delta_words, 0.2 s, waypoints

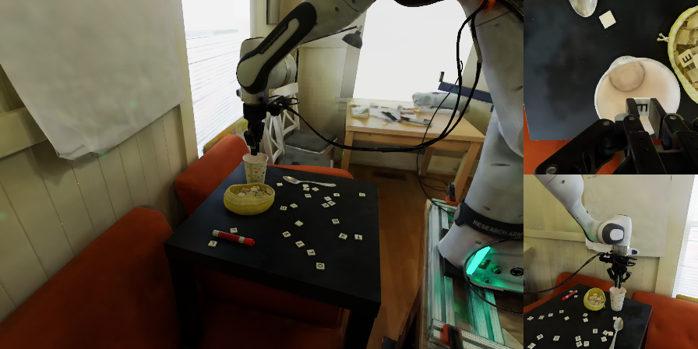R -20 382 897, 1 100 -1, -33 0 -94, 17. Camera 520, 0 47 88, 100 -1 0

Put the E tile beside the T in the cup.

R down 2 near 1 tipaway 0 close 17
